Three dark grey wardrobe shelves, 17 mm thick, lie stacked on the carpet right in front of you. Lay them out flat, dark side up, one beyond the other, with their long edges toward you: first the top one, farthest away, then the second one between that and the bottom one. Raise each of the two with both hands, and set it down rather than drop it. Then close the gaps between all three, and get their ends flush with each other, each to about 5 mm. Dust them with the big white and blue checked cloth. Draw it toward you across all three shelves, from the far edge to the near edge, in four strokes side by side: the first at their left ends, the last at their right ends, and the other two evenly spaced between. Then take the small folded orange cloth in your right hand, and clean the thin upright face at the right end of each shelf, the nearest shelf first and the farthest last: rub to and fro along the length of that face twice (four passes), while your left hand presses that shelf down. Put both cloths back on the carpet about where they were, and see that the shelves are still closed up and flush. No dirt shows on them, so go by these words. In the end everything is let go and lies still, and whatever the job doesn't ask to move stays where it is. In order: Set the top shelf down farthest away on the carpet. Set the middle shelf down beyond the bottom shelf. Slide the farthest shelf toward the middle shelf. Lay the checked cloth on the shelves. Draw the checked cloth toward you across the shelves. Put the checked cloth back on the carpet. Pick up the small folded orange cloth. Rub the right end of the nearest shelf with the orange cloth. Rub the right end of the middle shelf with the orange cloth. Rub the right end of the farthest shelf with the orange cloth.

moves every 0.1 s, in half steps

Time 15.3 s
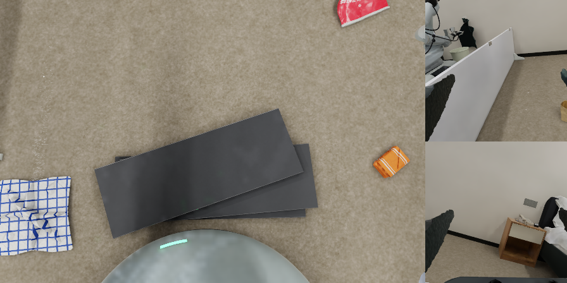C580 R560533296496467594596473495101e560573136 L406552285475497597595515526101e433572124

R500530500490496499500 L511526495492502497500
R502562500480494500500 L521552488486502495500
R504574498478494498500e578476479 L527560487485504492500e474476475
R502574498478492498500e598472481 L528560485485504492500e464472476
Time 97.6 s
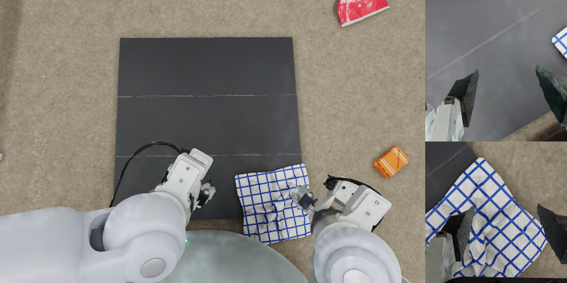C580 R566661247519595527582500443064e617561172 L499657259517594530587500451059e403557220

R568500529502510500500e517480494 L560504484e551510533
R572504527500510500500e517482492 L560504482
R572504525500510498500 L560504478
R572504527502508498506 L561506474
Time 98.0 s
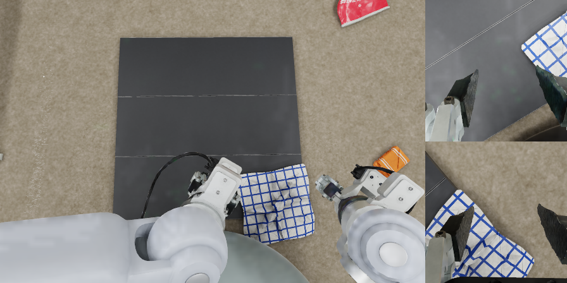C580 R580662252520595525578501437066e621557171 L513657254517594530587500450059e415561225

R572506525500508500506 L565506474
R574506525500510498505 L563504476e557518512
R574504527502510498500 L558504478e557516512
R572506525500510500500 L560504480
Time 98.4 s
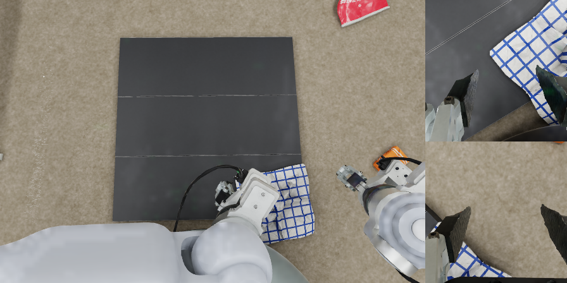C580 R592664255521595524574501433071e624553172 L525657250517594530587500450059e425565227

R572504525500510498500 L561506476498502502500
R572504529502510498506e504496498 L561506474
R571504531502510500506e502498500 L560506478
R570504525500510500500 L558506478
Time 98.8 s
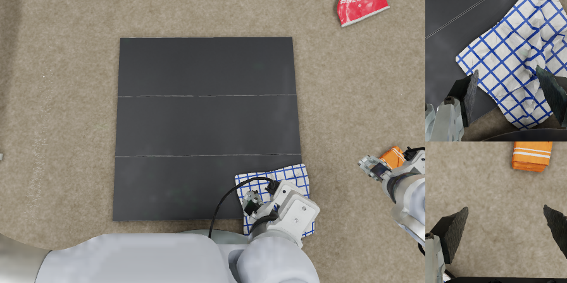C580 R607666260522595522569500428076e625552172 L540658245517594529586500449059e438569226

R570504523500510500500 L546506480e546520482
R568502529502508500500 L538506486e536518481
R562502528502508498500 L531504489
R546500521502506498500 L523502494
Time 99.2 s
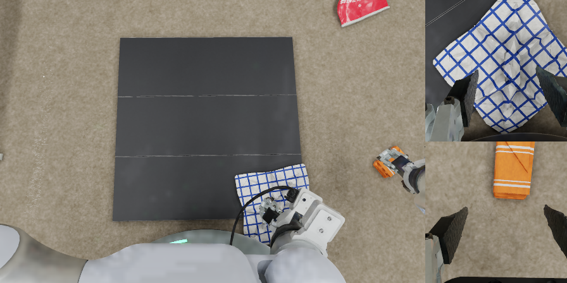C580 R619667263523595520565500424077e626550174 L547658241517594529586500449059e446572224

R534500519502504500505 L510502497
R531498517500504500505
R527498517
R523496516502504498500
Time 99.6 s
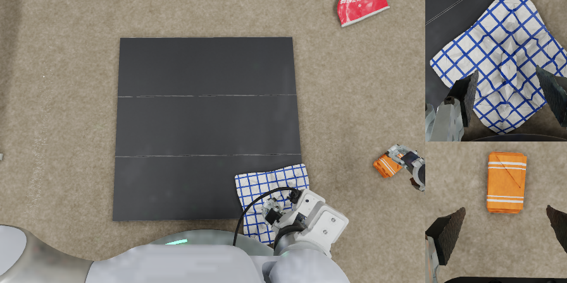C580 R624668265524595519563499423081e626550175 L548659241517594529586500450059e447572223

R519498514e496506500
R515498513
R513498511502502502500
R515498511
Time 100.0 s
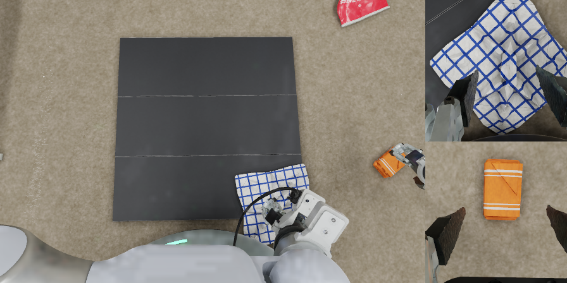C580 R627668265524595519562500422081e626551176 L548659241517594529586500450059e447572223

R515496513502502500500
R507494511
R503494510
R501496508
R501496508
R501496508
R501496508
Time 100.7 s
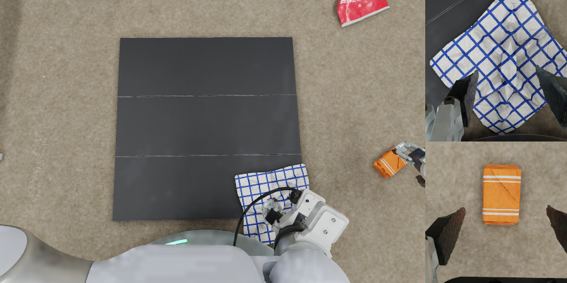C580 R628668266524595519562500421081e626551176 L548659241517594529586500450059e447572223

R501496506
R502498504
hold
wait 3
L499524492500510500500
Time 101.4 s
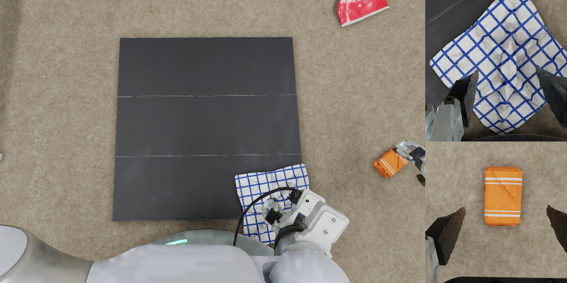C580 R628668267524595519562500421081e626551176 L549659241518594529586500449059e447572223

L498548484500518500500
L490560483500516502500
L489556491500508502500
L493550491e502514480
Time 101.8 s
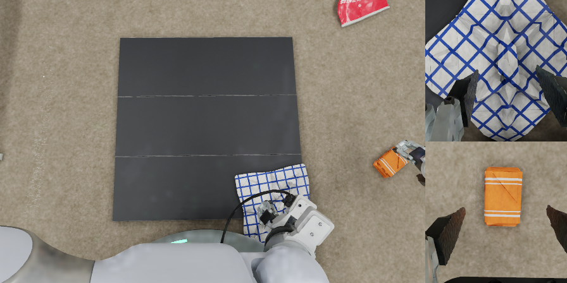C580 R628668267524595519562500421081e626551176 L548668239520594528581500442059e447573223

L497544492e504516476
L499534494500502500489
L500524500500500500489
L500514498500500500460
